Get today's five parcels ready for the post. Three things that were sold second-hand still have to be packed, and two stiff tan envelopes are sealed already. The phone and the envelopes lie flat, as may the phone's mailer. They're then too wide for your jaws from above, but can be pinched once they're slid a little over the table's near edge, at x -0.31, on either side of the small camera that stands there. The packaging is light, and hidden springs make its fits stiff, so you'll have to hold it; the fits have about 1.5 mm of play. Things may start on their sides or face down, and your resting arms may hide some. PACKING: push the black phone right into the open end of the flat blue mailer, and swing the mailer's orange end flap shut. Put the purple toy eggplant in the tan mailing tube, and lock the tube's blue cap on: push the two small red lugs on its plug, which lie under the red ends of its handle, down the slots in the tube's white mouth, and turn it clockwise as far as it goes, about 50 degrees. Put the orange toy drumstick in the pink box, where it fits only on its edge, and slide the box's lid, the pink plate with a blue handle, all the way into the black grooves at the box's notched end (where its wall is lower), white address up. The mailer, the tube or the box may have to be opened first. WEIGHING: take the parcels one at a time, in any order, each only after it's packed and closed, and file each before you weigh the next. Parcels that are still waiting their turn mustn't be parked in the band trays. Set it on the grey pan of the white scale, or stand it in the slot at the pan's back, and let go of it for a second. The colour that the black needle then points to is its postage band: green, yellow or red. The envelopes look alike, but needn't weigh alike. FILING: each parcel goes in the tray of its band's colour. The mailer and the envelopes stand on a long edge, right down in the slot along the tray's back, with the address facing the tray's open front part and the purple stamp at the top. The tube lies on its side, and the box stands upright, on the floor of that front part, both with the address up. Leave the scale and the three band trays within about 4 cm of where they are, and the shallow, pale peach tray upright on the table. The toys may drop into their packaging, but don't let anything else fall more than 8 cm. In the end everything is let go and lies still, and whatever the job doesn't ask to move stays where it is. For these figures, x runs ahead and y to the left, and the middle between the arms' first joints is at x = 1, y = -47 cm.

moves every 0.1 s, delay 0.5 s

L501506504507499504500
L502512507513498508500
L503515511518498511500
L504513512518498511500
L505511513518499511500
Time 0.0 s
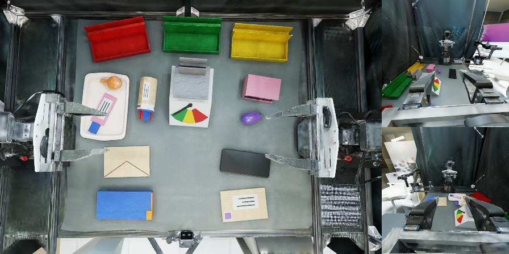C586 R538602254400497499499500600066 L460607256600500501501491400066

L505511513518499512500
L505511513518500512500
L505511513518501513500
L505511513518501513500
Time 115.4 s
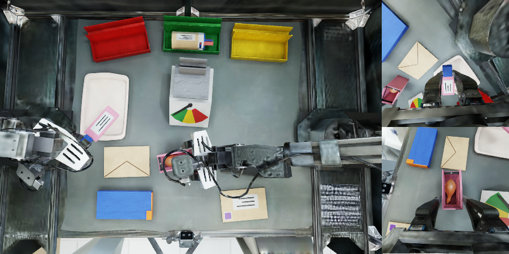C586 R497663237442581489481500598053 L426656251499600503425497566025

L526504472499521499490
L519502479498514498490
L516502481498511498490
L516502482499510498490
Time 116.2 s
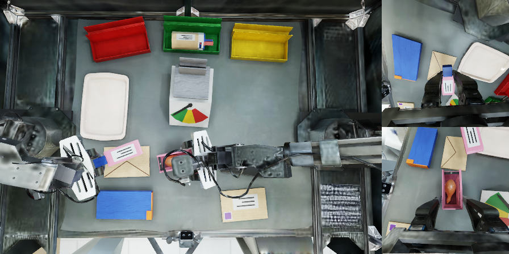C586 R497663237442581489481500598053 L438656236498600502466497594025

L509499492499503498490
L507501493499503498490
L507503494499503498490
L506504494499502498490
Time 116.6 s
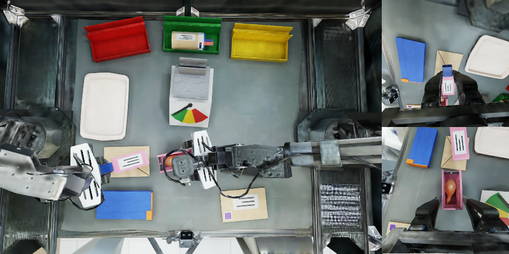C586 R497663238442581489481500598053 L441659231499600502475498597025

L505503495
L503501497
L502499498
L501499498
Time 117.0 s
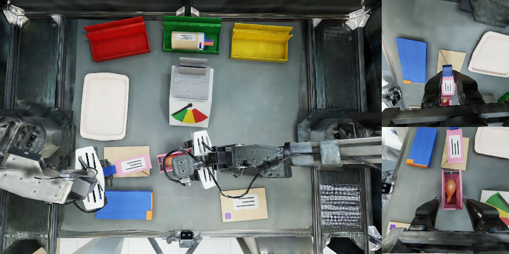C586 R497663238442581489481500598053 L443660229499600502479498598025

L501499498
L501498498
hold
L501498499
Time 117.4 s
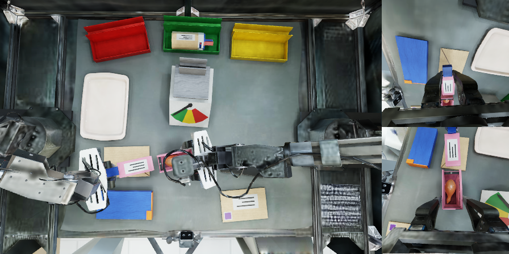C586 R497663238442581489481500598053 L444662228500600502480498598025

hold
hold
hold
hold
L501498499
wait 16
L503498499
L505497499500501499490
L508498499
L509499500
L509501502
L509503503
L510503504
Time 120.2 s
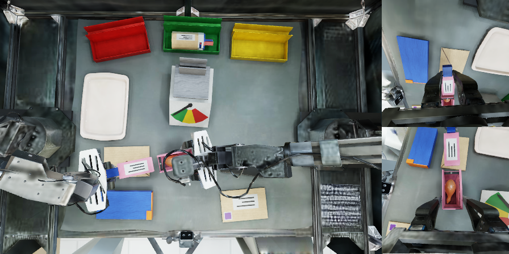C586 R497663238442581489481500598053 L445661228501600501480499598025

L511503504
L512502505
L514502505
L514502506
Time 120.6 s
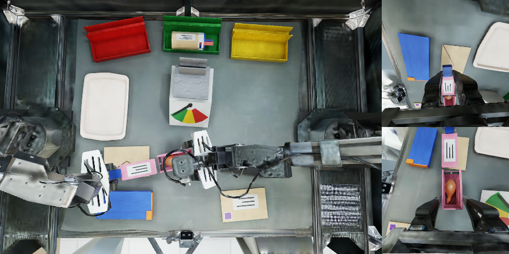C586 R497663238442581489481500598053 L447660227502600501482499598025

L516500506
R498501501 L518500507
R497501501 L520499507
R496501501 L521499508499498497490
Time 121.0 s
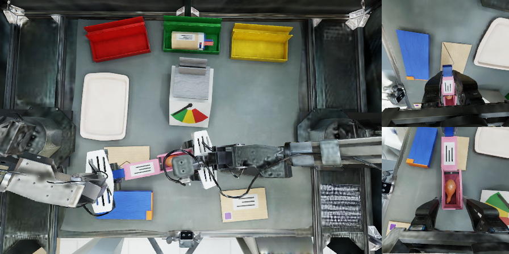C586 R497663237443581489481500598053 L449661227500600501483499598025

R496502501 L521497507499497496490
R496501501 L521496508499497496490
R495500501 L520496508500497496490
R495500501 L519496508500497495490
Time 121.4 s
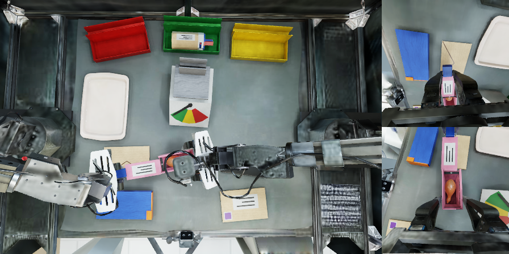C586 R498663237443582489480499598053 L450661227498600502484498599026

R495501501 L520496507500497494490
R495501501 L519495507500497494490
R495501501 L519495508500497494490
R495501500 L520496507499496494490
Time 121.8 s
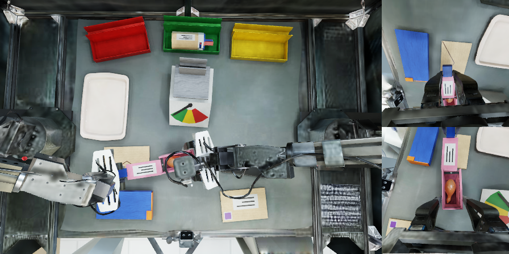C586 R498663237444582489479499598053 L451662227496600501485498599026

R495501500 L519495508500497494490
R495501501 L519495507500497494490
R495500502 L520495508499497494490
R495501501 L519496507499497494490
R495500501 L519495507500496494490
R495500501 L520496508500496494490
R495500501 L500500500500500500490
R495500501
R495500501 L502500501
R495501501 L502500501
R495501501 L499500501
R494500501 L496500500
R494500501 L494500500
R495501501 L492500500500496500490
R495500501 L490500501499493500490
R495500501 L492500500499495500490
R495501501 L495501500
R495501501 L496502500
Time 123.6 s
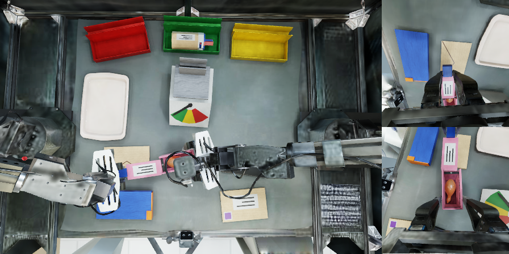C586 R499663237444582489479499598053 L451662227496600501485498599026

R495500501 L496502501
R495500501 L496502501
R495501501 L497502501
R495501501 L498502501
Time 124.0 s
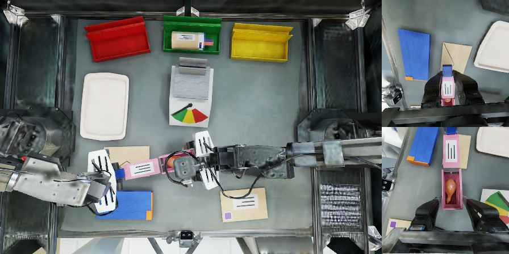C586 R498663237443582489479499598053 L449661227497600500480499598026

R495501501
R495500501
R495501501
R495501501
R496501501
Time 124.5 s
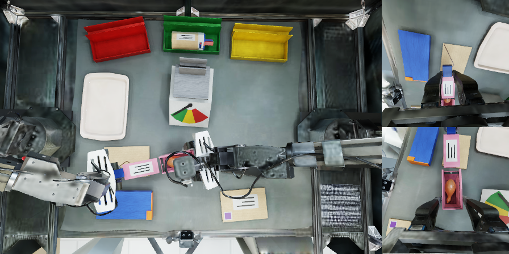C586 R498663237443582489479499598053 L449661227496600500479499598026

R495501502
R495501501
R495501501
R495501501 L500500500500499501490
R495501501 L502499499500499502490
R495500501 L503499500
R495501501 L506499500
R495501500 L507499501
R495501500 L508499501
R495501501 L508499502
R496501501 L508499501
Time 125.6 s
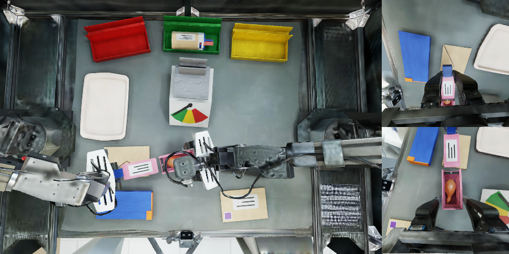C586 R498663237443582489479499598053 L448662227495600500479499598026

R495501502 L508499501
R495501501 L509499501
R496501501 L510499502
R495500500 L509498501
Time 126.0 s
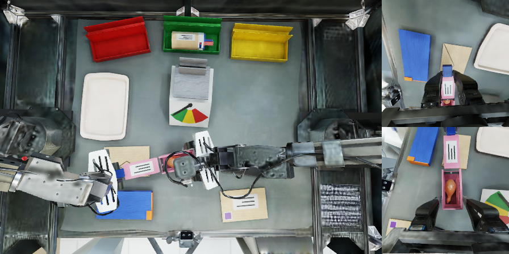C586 R498663237443582489479499598053 L449662227494600500478499598026

R495501501 L506499502
R495501501 L506499501
R495501502 L506499501
R495501501 L506498501
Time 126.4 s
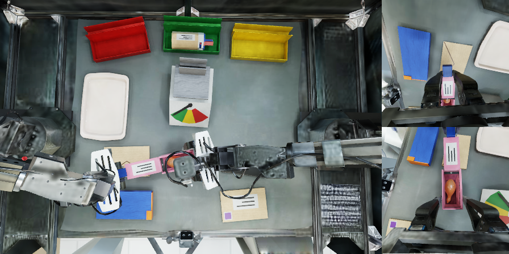C586 R498663237443582489479499598053 L451662227494600500478499598026

R495500501 L506499501
R495500501 L505499502
R496502501 L503499501
R495500501
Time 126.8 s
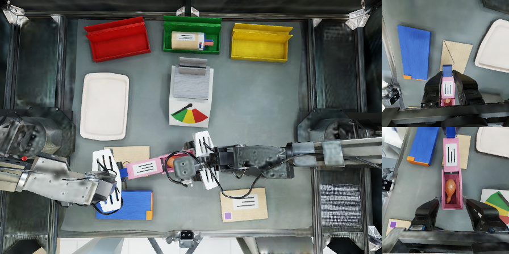C586 R498663237443582489479499598053 L451662227494600500478498598026

R495500501
R495501501
R495501501
R495501501
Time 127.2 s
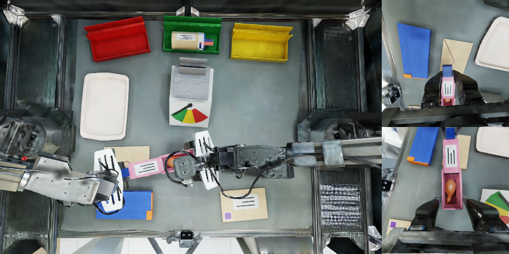C586 R498663237443582489480499598053 L453662228494600500478499598026

R495500502
R496501501
R496501501 L504500501
R496501501 L507500502
R495501501 L512500503
R495501501 L513500504
R495500501 L518500505
R495501502 L521501506
R495500501 L523501507
R496501501 L523501506
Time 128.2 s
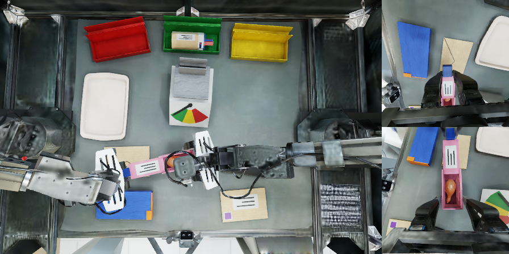C586 R498663237443582489480499598053 L454661228494600500478499598026

R495500501 L522501506
R495501501 L523500506
R496501501 L521500506
R496501501 L519500505
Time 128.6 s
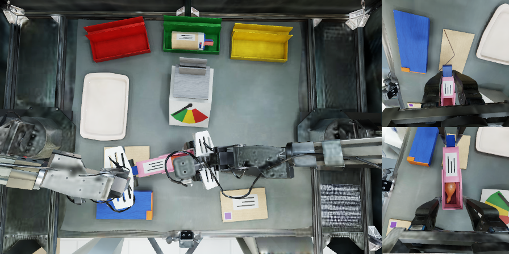C586 R498663237443582489480499598053 L460661229494600500478499598026

R495500501 L514500505
R495500502 L511500503
R496501501 L511499504
R495500501 L511499503
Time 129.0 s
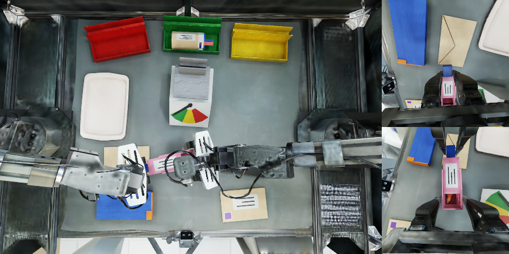C586 R498663237443582489480499598053 L468662231494600500478499598026

R495501501 L507500502
R495500502 L507500502
R495500502 L508499503
R495501502 L509499503
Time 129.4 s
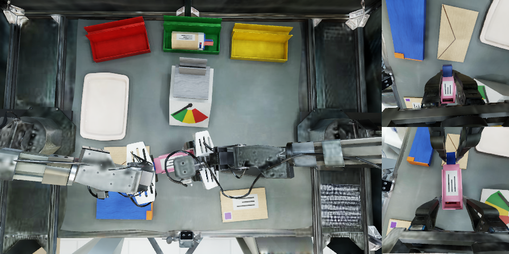C586 R498663237443582489480499598053 L473662232494600500478499598026

R495500501 L509499502
R495500501 L506499501
R496501500 L505500502
R495500501 L505500502
